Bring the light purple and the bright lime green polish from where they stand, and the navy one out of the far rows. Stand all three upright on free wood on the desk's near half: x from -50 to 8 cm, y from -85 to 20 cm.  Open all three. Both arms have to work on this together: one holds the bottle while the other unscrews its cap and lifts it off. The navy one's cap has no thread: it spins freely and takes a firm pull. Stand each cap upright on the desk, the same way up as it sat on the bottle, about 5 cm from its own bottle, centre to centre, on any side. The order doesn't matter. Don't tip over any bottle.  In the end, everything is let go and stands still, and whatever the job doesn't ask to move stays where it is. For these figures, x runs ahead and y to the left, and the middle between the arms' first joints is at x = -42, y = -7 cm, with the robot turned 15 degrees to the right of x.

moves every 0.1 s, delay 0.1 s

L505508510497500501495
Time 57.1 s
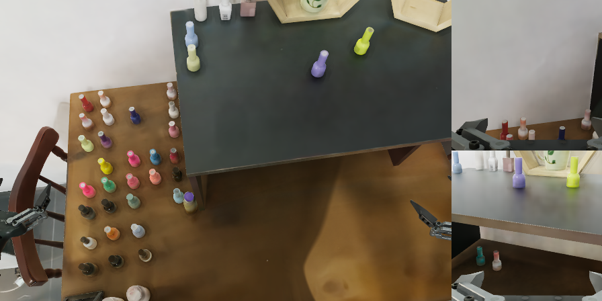C565 R601678312449528581585501553102e595687182 L399676313510526596600497491102e410683158

L510516521494501501495
L513518525493502501491e460489522
L511519525493502501494e457484522
L512521524492502502491
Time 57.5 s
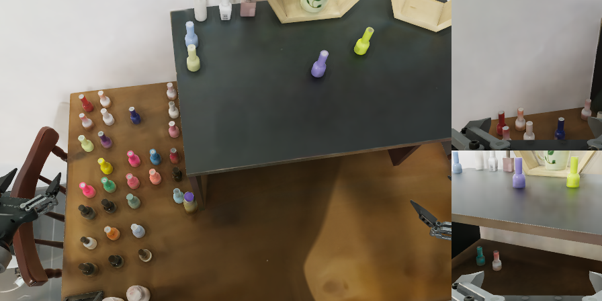C565 R601678312449528581585501553102e595687182 L402683322510535593599497490093e399681167

L512522525492501501494
L512520525493502501491
L511521524493502502493
L510521525493501502490e464475537
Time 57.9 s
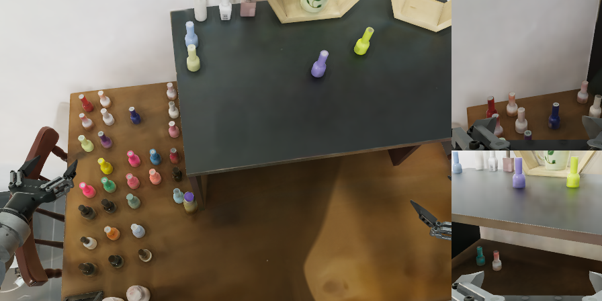C565 R601678312449528581585501553102e595687182 L407691332511544589599498489083e384675179

L511521525492501501494e467475540
L510521524492501502491
L509521525493501502494
L510521525493502502491e481480544
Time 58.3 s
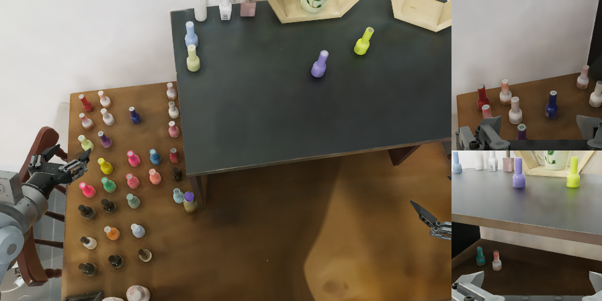C565 R601678312449528581585501553102e595687182 L412698342512553584599498487073e373667196

L508521525492501502494e482476545
L507521525492501503491
L509522525493501502493
L508521525493501502491
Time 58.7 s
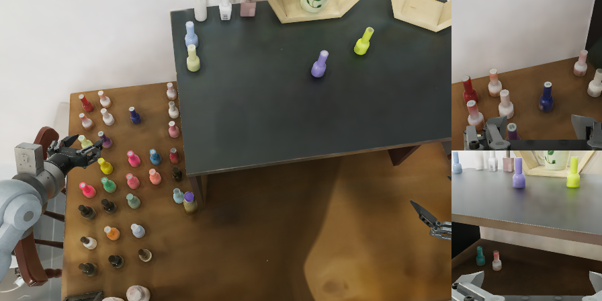C565 R601678312449528581585501553102e595687182 L416706352512562577599499485063e367660214

L509521525492501502494e497480546
L508520525492501502491e499479546
L507520526493501503493
L508521526493501503491
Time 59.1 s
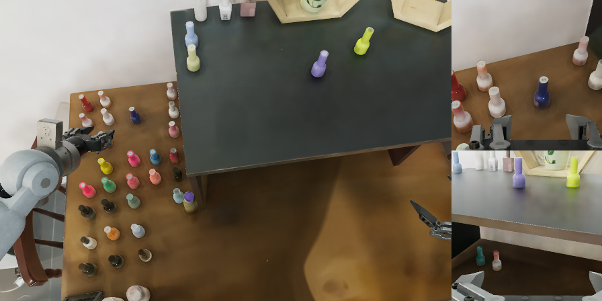C565 R601678312449528581585501553102e595687182 L420714362512570570599499483053e367654231

L509521525493501502494
L502513516496500501500
L501512513496500501493e506487523
L504514514495500502494e508484527
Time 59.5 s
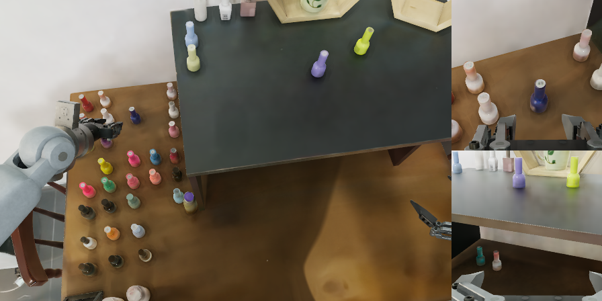C565 R601678312449528581585501553102e595687182 L422720369512576564599499483045e370650244

L507511517496501502500
L502507510
L500507507498500501495
L502507508497500501495e505485516
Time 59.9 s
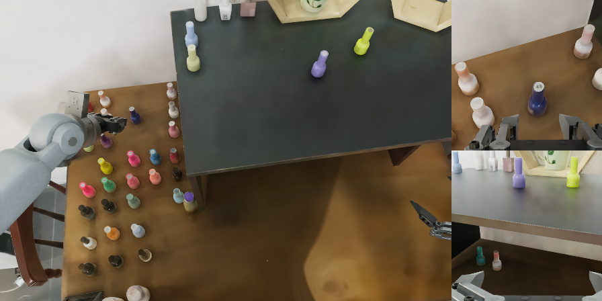C565 R601678312449528581585501553102e595687182 L423723374511579561598500482040e372646252

L505506508e506484517
L501504508499500501500
L501506505498500501500
L503506505
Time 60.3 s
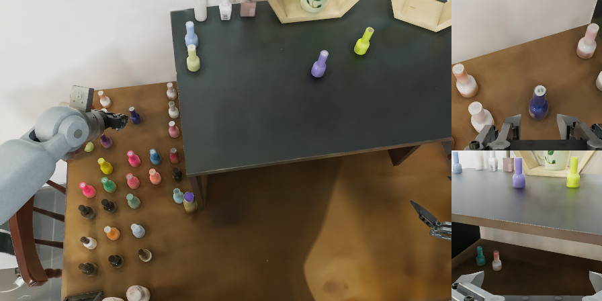C565 R601678312449528581585501553102e595687182 L425725377511580559598500482037e374641257

L503505506498500500500e505484513
L502505504e505480514
L499501504
hold
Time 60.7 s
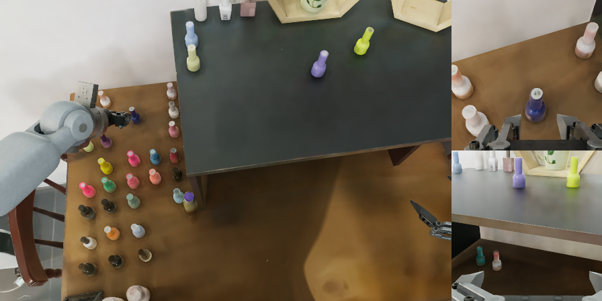C565 R601678312449528581585501553102e595687182 L426727379511581557598500482037e376638261

hold
hold
hold
hold
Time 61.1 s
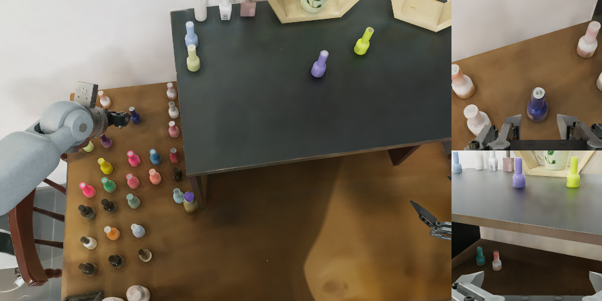C565 R601678312449528581585501553102e595687182 L426727379511581557598500482037e377638262

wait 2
L503508509
L505516517
L504522519
L500525518e518498521
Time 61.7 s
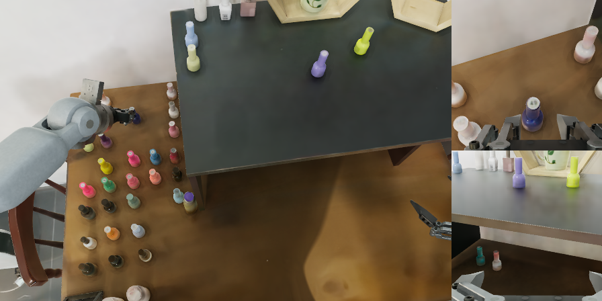C565 R601678312449528581585501553102e595687182 L429732384512581557598499481037e380639266

L499523516e518495520
L497520515
L496511509500500501463
L496505502499500501463
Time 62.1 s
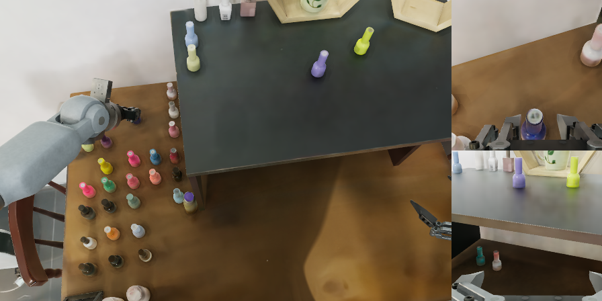C565 R601678312449528581585501553102e595687182 L429739390511581557598500481025e386639272

L497501499499500500475
L499501499500500500485
L499501499500500500485
L499501499500500500485
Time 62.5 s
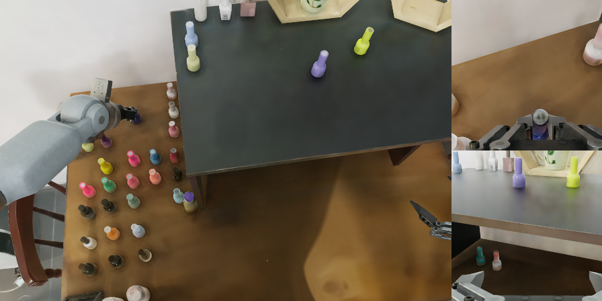C565 R601678312449528581585501553102e595687182 L429739390511582557598500481016e386639273

L499484499
L499468499
L500449503
L502441503e491467496
L502462502e495476499
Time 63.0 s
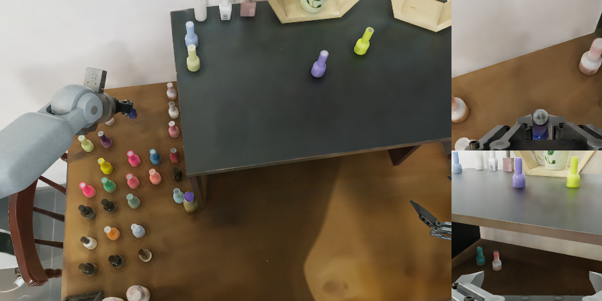C565 R601678312449528581585501553102e595687182 L429723389511582556598499481016e383633271

L500487501
L499504497
L499501499
hold
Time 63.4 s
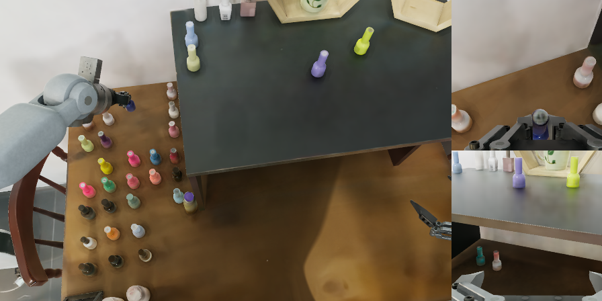C565 R601678312449528581585501553102e595686182 L429720390511582557598500481016e382629270

hold
R487506496499495499495 L503499487500503500490
R475512493498489499495 L507498473500507500490
R469516491498487498492e518477486 L510498466500509500490
R470516491498487498494e521471484 L514497465500510500490e485483483
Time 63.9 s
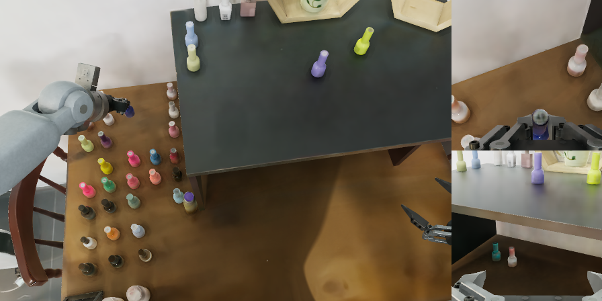C565 R593680310440529575578500562097e598684181 L430719381515582556597500474016e378627265

R470519489496487498492 L515497465500510499490e487480484
R469516490497487498494 L512497465500510500490
R469516491498487498492e519479497 L511499465500510500490
R468516491498487498494e524474497 L513498464500509500490
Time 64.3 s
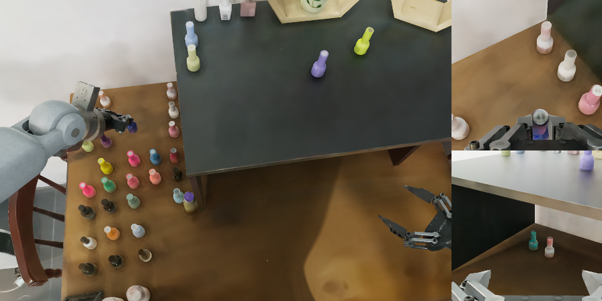C565 R583686306430533564567500574089e604677179 L433718369521582554593500463016e373622259

R469517489497487498492 L512497465500509500490e490487483
R469515490498487498495 L513497465500510499490e491485484
R468515490498487498493e522481508 L511498466500510500490
R468515490498487498495e526477509 L510499465499509500490
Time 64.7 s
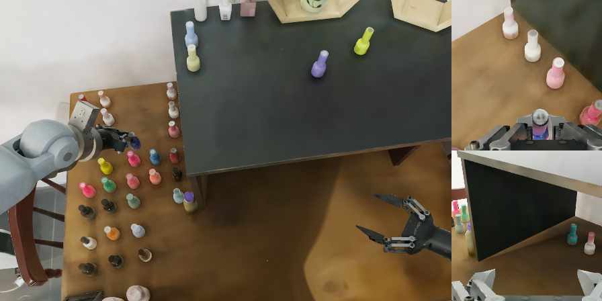C565 R570693302420537548551500586081e612669180 L438718354529581550586501449016e368618250

R469517489498487497492 L512498464499509499490
R469516489499488498494 L512497465500509499490
R469515490499489498493 L512498465500509500490e493491483
R469515491499490498500e519485514 L512497465500510500490e494490484
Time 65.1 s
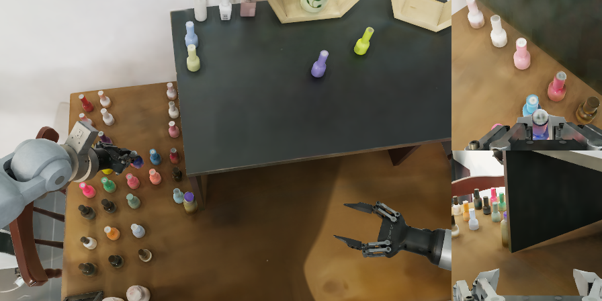C565 R559699297415541534538500593073e619664184 L441717342534582546580500440016e365617243

R468514491500491498494e519483514 L511497465500510500490
R468516488499491499500 L510498465500509499490
R469516489499492499495 L511498464500509499490
R470516491499493499500 L511498465499509500490
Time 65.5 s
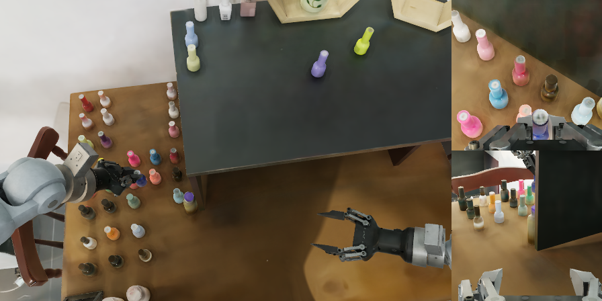C565 R547705293413543524526500597067e624660189 L445716328540582542571500430016e363615235

R469515491500494499500 L512497465499509500490
R469515490500495499500 L511497466500509500490
R469514490500495499495 L511499465500509499490
R469514490500496500495 L512499465500510499490
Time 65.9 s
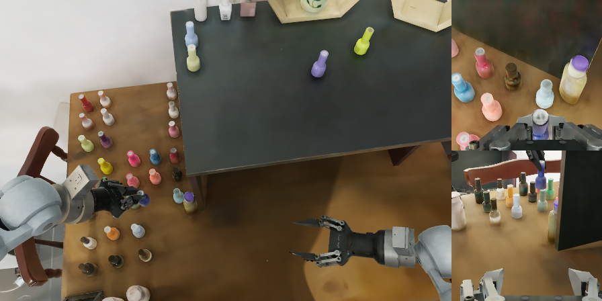C565 R536712290412545517519500598065e626661194 L449716315545582536562500421016e361616227

R469515491500497500495 L513500465500510500490e498499486
R469515490 L515501466500510500490e498499490
R470515491500498500500 L517504466499510499490
R469515490 L517506467499510499490
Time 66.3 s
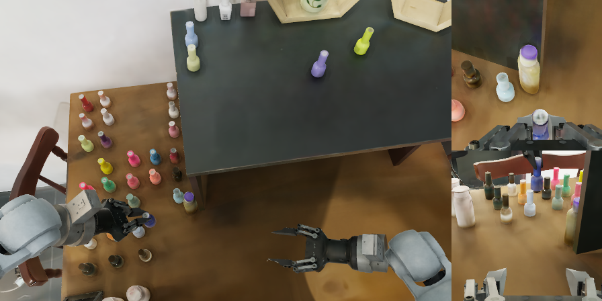C565 R523719285412546513515500599060e626665198 L455716300550582528549500413016e360617221

R469515491499498500500 L517508469500511500490
R469514490 L518509469499511500490
R469514492500498500495 L520511470499511500490
R469514491500498500495 L521513471500511500490
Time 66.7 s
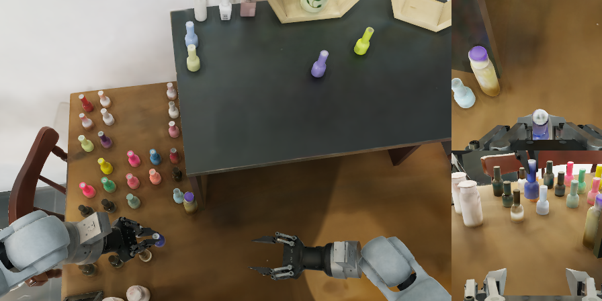C565 R511726281412547511513500599058e623671200 L462720289554582520535501406016e360617223

R469514492 L521514471499511499490
R470515491500498501500 L520515472499510499490
R470515491 L517520476500509500490
R470516493500499500500 L516524478499508500490
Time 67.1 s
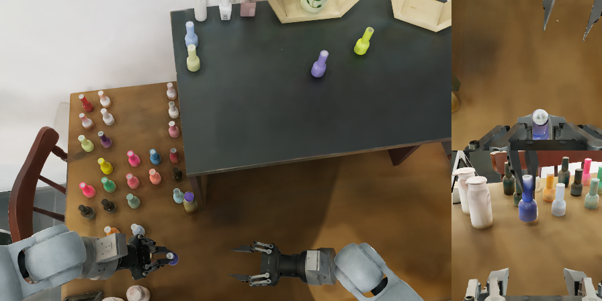C565 R499733278412546509510500599055e618678202 L470726279557581513522501402016e361617230

R481509495 L509516487499505500490
R484507496499499500500 L502517495
R483510497 L501521499
R481509495 L500522496499501501490
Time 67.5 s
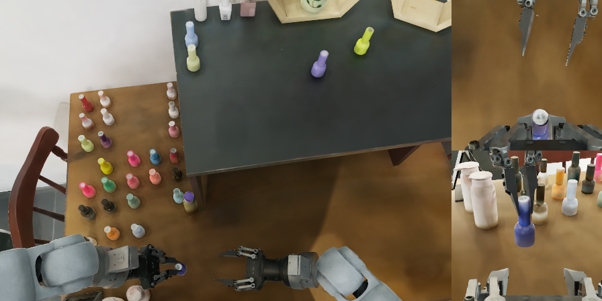C565 R493736276412547508509500600055e614682203 L473733275557581510517500402016e363618237

R489506497 L500513498
R491505498500499500494 L500507500
R491506499500499500494 L500504500e500505500
R491505498 L500504500e500505499
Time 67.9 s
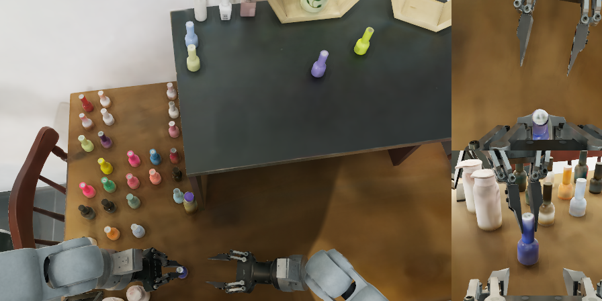C565 R487739274412547507508500600051e611686203 L473738274557582509516500401016e364620240

R493505498 L500503501
R494504498 L499503501
R494503499 L500502501
R494503499 L500502501
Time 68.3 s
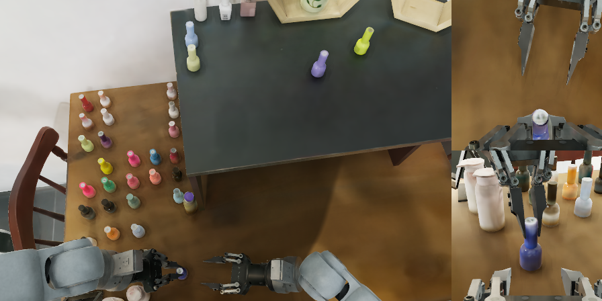C565 R485740273412547507508500600050e609688203 L472739274557582509517499401016e364621240

R494503499 L500502501
R495503499 L500503501
R497502500 L500502501
L499502501
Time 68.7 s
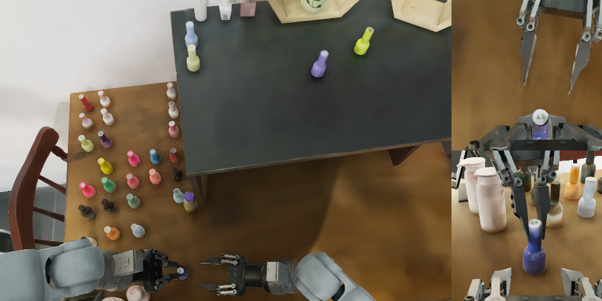C565 R483741272412547507508500600050e608688203 L473739274557581509517500401016e364621241

L499502501
L499502501
L499502501
L498502501
L498502501
L498502500
L499501500
L499501500
L498501500
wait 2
R491505501500499500495
R482510502500499500495
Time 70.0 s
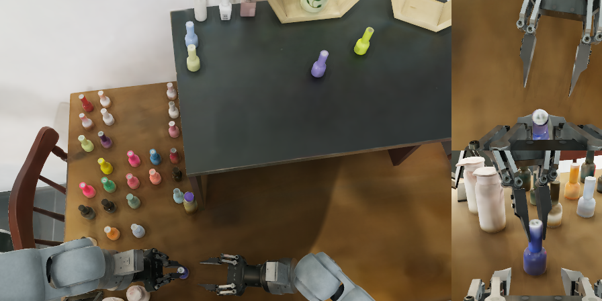C565 R482742273412547507507500600049e606690204 L473739275557581509516500401016e364621241

R477512502500500500495
R477512502
R480510501
R483509502
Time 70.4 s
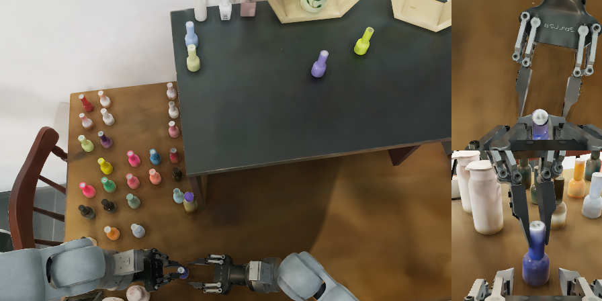C565 R473747273412547507507500600044e601695206 L473739275557581509516500401016e364621241

R490505501500500500460
R496502500500500500460
R500500500500500500467
R500500499500499500472
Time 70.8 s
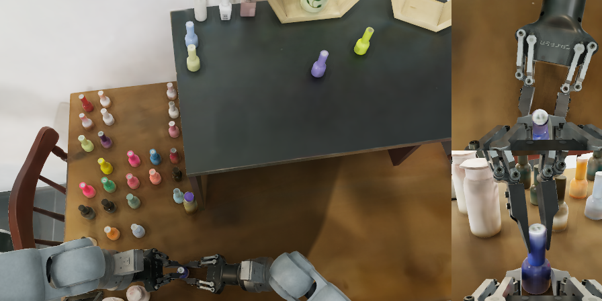C565 R470748274412547507508500600028e598697207 L473739275557581509516500401016e364621241

R500500499500499500472
R500500500500500500472
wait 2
L499497500
L499493500
